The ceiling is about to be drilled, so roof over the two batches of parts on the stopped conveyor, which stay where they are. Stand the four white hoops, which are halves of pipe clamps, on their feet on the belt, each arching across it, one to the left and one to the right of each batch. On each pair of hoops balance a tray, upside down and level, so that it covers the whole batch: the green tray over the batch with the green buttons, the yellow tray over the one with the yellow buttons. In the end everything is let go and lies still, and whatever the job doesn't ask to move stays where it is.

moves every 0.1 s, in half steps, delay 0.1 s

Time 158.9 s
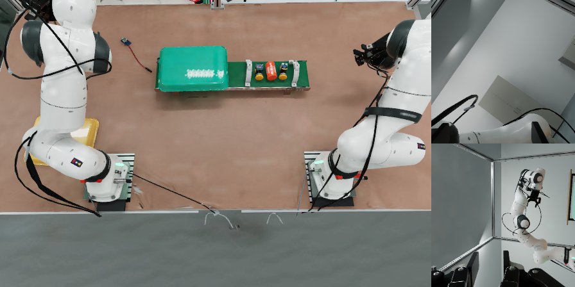C573 R644690408408462501462592500031e655632367 L344650389486480403441580491088e392635364

L468566495541508530500
L469562493541508530500
L471560491543504531500
L469558487543504531500
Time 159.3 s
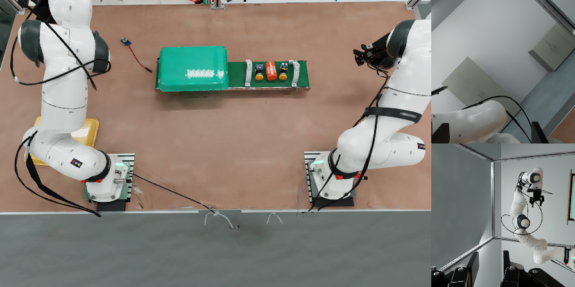C573 R644690408408462501462592500031e655632367 L338663390483502401429569513088e392634363

L470558481543500529500
L469558473543498527500
L469558469544494525500
L467558464544492523500e518440448
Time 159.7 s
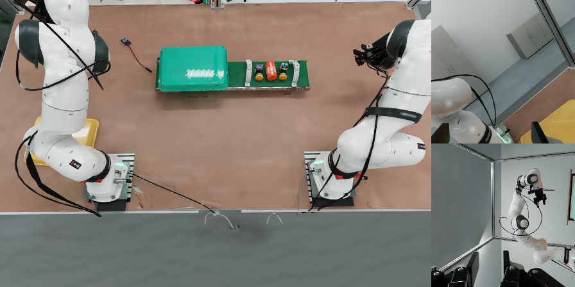C573 R644690408408462501462592500031e655632367 L333674391480523405419551529088e394630360

L468562462544488521500
L468564460544486521500
L468570460544484519500
L468574458545482517500
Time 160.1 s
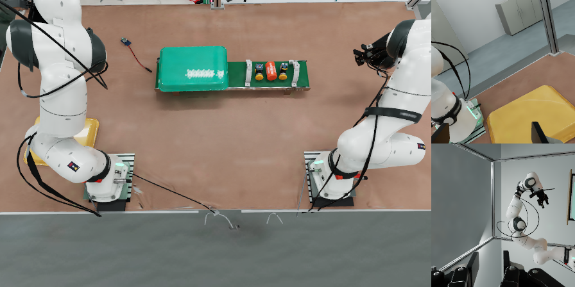C573 R644690408408462501462592500031e655632367 L327685390481544412412532535088e395624355

L468578458543480514500
L466582458543480512500
L478560460529484507500
L480560460528484505500
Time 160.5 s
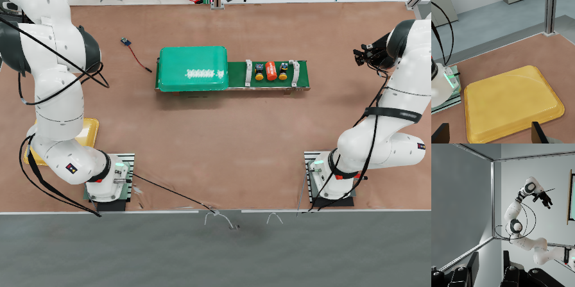C573 R644690408408462501462592500031e655632367 L320697389484562423406515531088e395618350

L478566464528484505500
L479562468526486505500
L475568465526484503500
L475568465524482500500
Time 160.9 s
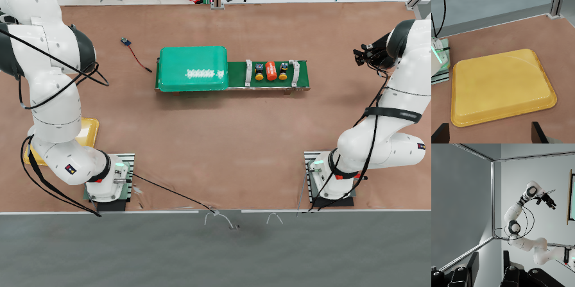C573 R644690408408462501462592500031e655632367 L316707388487572432403506524088e393615347

L477564465524484500500
L483550466518488498500
L487542469516488498500
L491534473515490495500
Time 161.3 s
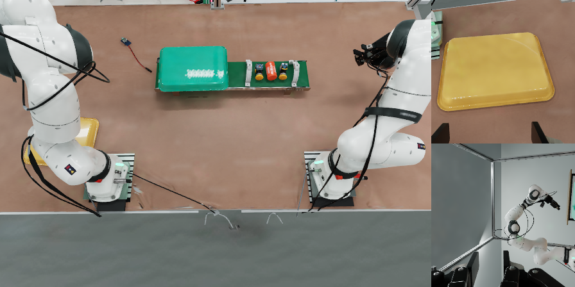C573 R644690408408462501462592500031e655632367 L311716386490579440401501517088e392614346

L493528475513490495500
L493524475511492495500
L494520477509494495500
L494518477509496495500
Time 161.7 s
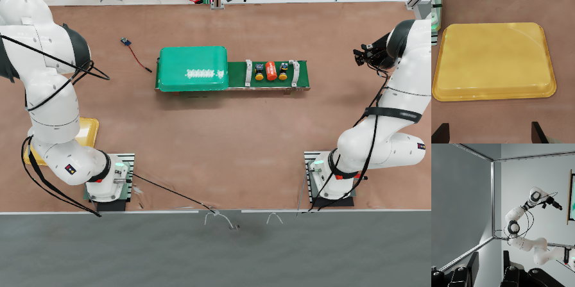C573 R644690408408462501462592500031e655632367 L310721385493583445401499511088e392613345

L496516477507496495500
L496516477507496495500
L496514477507496495500
L498510478505498494500
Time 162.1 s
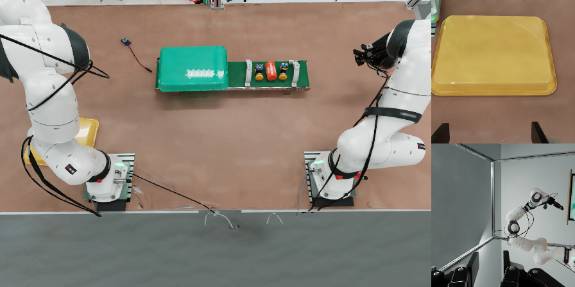C573 R644690408408462501462592500031e655632367 L308723385494585448400498508088e391613345

L500504476503500494500
L502500478501500494500
L504498478501502494500
L504498480501502494500e482480480
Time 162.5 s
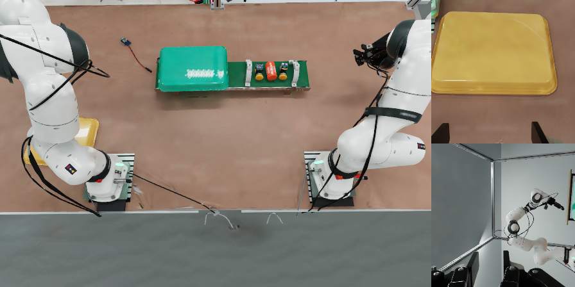C573 R644690408408462501462592500031e655632367 L308724385494585448400497507088e390613345

L504498480501502494500
L502498480501502494500
L500496484
L497494488
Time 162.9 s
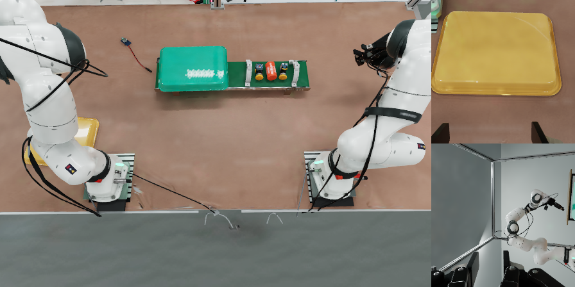C573 R644690408408462501462592500031e655632367 L309724383497586449400500506088e389611343

L496496496
hold
hold
hold
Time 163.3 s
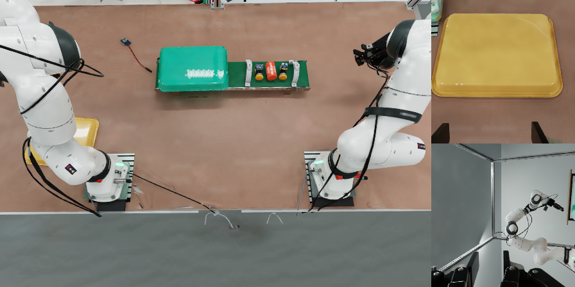C573 R644690408408462501462592500031e655632367 L309724382497586449400501507088e388610342

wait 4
L496500500
L496500500
L495530489
L496558479
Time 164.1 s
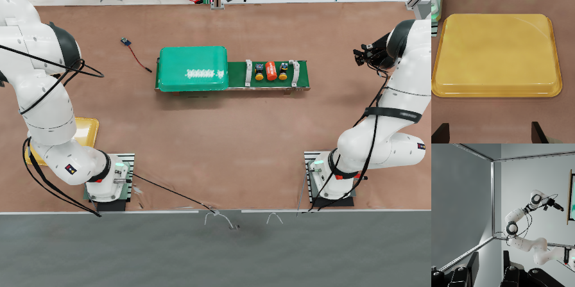C573 R644690408408462501462592500031e655632367 L309724383496586449400500508088e388610342

L496560477
L497574472
L499582472
L501584474
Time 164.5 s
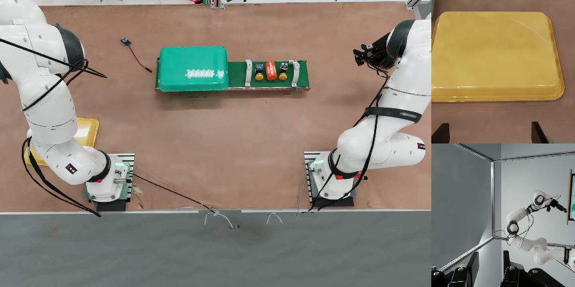C573 R644690408408462501462592500031e655632367 L308733379494585448400498509088e389613345

L501590472502496496500
L499594470502496496500
L499596470502498496500
L497598468
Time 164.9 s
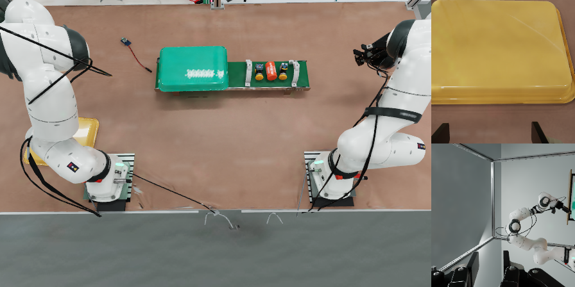C573 R644690408408462501462592500031e655632367 L309746374494585448400498509088e389617350

L498600466502498496500
L497578474503496494500
L497568474503496494500
L497562476505496494500
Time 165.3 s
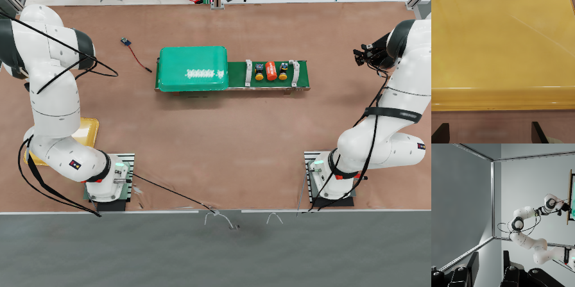C573 R644690408408462501462592500031e655632367 L308759370494584447400498509088e389622356

L499550474504496496500
L500542466504496496500
L500526462504496496500
L500516460505496494500
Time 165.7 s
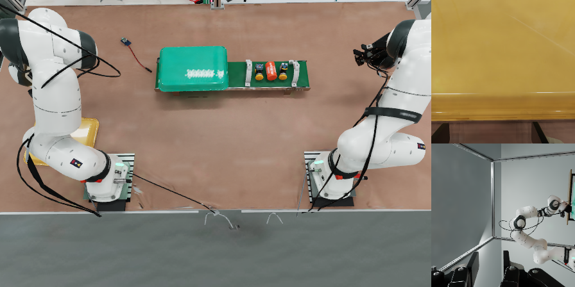C573 R644690408408462501462592500031e655632367 L307765365493584446400498509088e388625358

L500510460507496495500
L500506460507496495500
L498504458507494495500
L499500456507494493500
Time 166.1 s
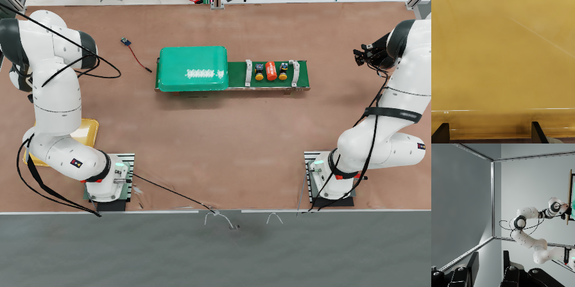C573 R644690408408462501462592500031e655632367 L306766360493584446401497510088e388625359

L499500452507494493500
L499500448509494493500
L498500441509494493500
L501500436509494493500
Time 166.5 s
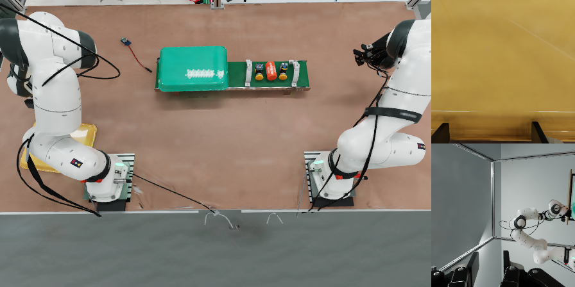C573 R644690408408462501462592500031e655632367 L303766352492583445401497510088e387625358

L501500432509492493500
L503500430511492491500
L505502428511490491500
L507502428511490491500
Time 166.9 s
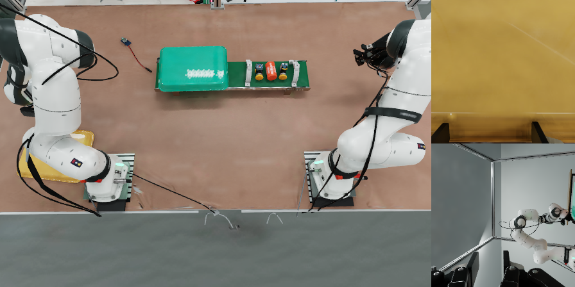C573 R644690408408462501462592500031e655632367 L300766342492583444400497509088e385624358

L507502428513490491500
L507502428513490491500
L509502431513488493500
L509502431513488493500
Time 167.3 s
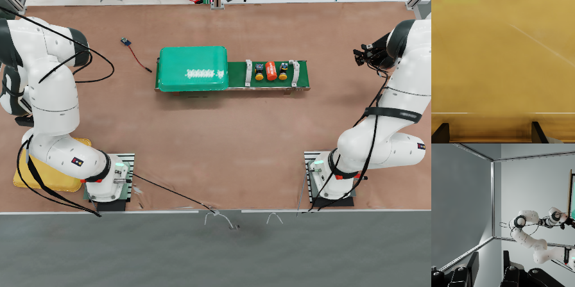C573 R644690408408462501462592500031e655632367 L298766331494583444400497507088e382623358

L509502433511488493500
L509502433511488493500
L509502433513490493500
L509502433513490493500
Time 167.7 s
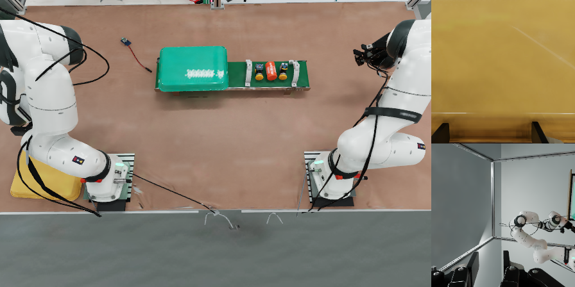C573 R644690408408462501462592500031e655632367 L297766320495583444400497504088e378623358

L511502431513490493500
L513502433513490493500
L513502433513490493500
L515502435513490495500e458478480
